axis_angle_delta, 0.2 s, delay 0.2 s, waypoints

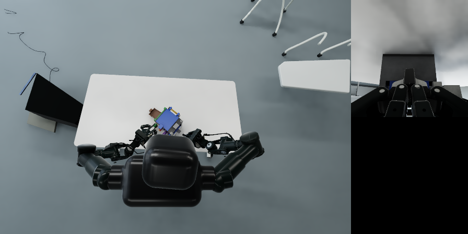R 275 -113 68, 42 57 -71, -80 60 0, 3. L 337 95 77, 72 -49 -49, -61 -78 -12, 20. Camera 10 -45 1283, 31 0 -95, 2 -100 1

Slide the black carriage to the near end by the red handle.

right position: 0.0 0.0 0.0; rotation: -0.56 -0.30 -0.77 0.6; gripper: 0.3
left position: -0.1 -0.1 0.1; rotation: -0.97 0.26 0.02 4.2; gripper: 3.2
